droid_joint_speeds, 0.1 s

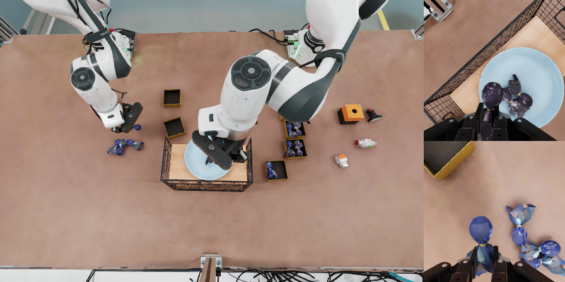R joints 13 7 8 -143 -1 149 -46, 433 -352 83, -2 0 -100, 93 -37 -2, 22. L joints -27 40 -18 -63 13 110 1, 633 59 286, 12 -10 -99, -69 -72 -1, 18. Camera 825 29 934, -35 -2 -94, 0 100 -2

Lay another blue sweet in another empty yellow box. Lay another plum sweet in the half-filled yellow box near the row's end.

[0.04, -0.03, 0.06, -0.05, 0.00, 0.02, -0.28, 1.00, 0.13, -0.27, 0.04, -0.28, -0.09, -0.01, -0.14, 1.00]
